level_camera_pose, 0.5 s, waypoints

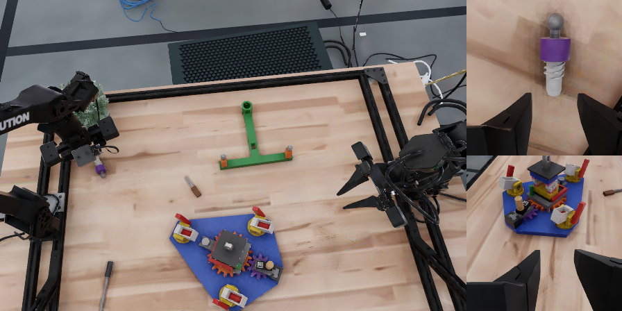R 223 717 223, -80 55 -26, -32 0 95, 27. L -385 836 389, 0 100 0, -88 0 -47, 32. Camera 884, -1 91 41, 100 2 0
R556679306420555474468500595027 L404709347500600500412500453032

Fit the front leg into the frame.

R556680305421556474469500595027 L404714347500600500412500453032
